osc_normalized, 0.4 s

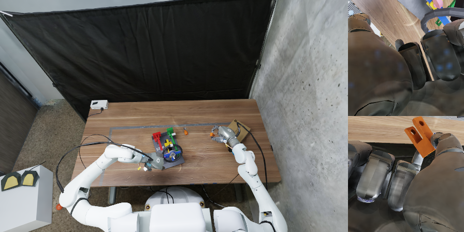R 523 -253 258, 25 46 -85, -95 28 -13, 19, tips -39 -150 230, -38 -178 232, -13 -144 130, 6 -146 130, 25 -150 123. L 327 114 238, 22 18 -96, 19 -97 -14, 50, tips -40 134 237, -40 193 237, -12 143 138, 9 144 134, 28 149 125. Camera -86 2 1391, 56 -1 -83, -4 -100 -2

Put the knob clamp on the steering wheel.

[-0.037, 0.259, 0.103, 0.208, 0.111, 0.035, 1.00, 0.000, 0.000, 0.000, 0.000, 0.000, 0.000, 0.000, 0.000, 0.000, 0.000, 0.000, 0.000, 0.000, 0.000, 0.000, 0.000, 0.000, 0.000, 0.000, 0.000, 0.000, -0.06, 0.000, 0.000, 0.000, 0.000, 0.000, 0.000, 0.000, 0.000, 0.000, 0.000, 0.000, 0.000, 0.000, 0.000, 0.000]
